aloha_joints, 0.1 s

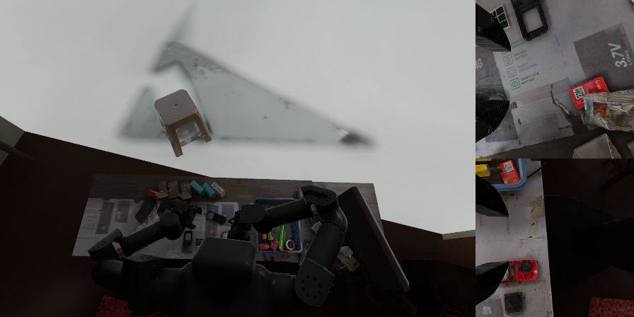R joints -79 -32 117 -129 14 13 68, 160 -33 145, -25 2 -97, 6 100 0, 57. L joints -16 55 -55 -122 145 -36 72, 277 199 67, -4 -12 -99, 94 -33 0, 64. Camera 72 -33 1373, 40 2 -92, 4 -100 0
[-0.272, 0.963, -0.965, -2.128, 2.532, -0.629, 1.255, 0.61, -1.376, -0.558, 2.043, -2.251, 0.250, 0.229, 1.181, 0.54]

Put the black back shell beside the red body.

[-0.310, 0.866, -1.035, -2.105, 2.433, -0.693, 1.307, 0.61, -1.386, -0.699, 2.062, -2.329, 0.313, 0.207, 1.195, 0.55]
